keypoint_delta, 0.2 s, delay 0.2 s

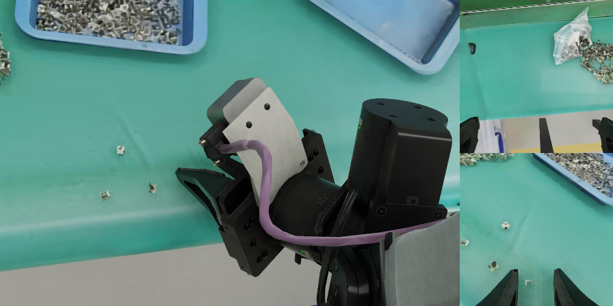R 127 694 314, -62 56 55, 65 -2 76, 26. L -298 398 245, -6 87 49, 99 1 11, 90. Camera 714, 19 89 42, 98 -21 0

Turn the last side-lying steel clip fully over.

R499505499493500489498502497 L500500500
